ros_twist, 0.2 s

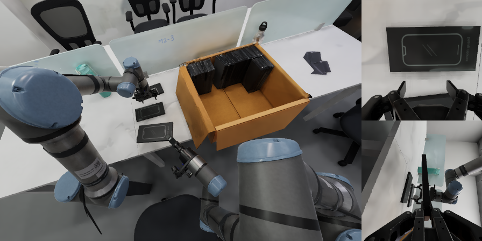R 280 154 141, 59 80 -10, -6 17 98, 13. L 557 375 31, 0 0 -100, -44 90 0, 88. Camera 71 -2 761, 44 16 -88, 18 -98 -9

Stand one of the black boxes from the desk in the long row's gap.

right_twist: {linear: {x: 0.110, y: -0.043, z: 0.276}, angular: {x: -0.46, y: -0.17, z: 0.09}}
right_gripper: {position: 0.000}
left_twist: {linear: {x: 0.000, y: 0.000, z: 0.000}, angular: {x: 0.00, y: 0.00, z: 0.00}}
left_gripper: {position: 0.088}
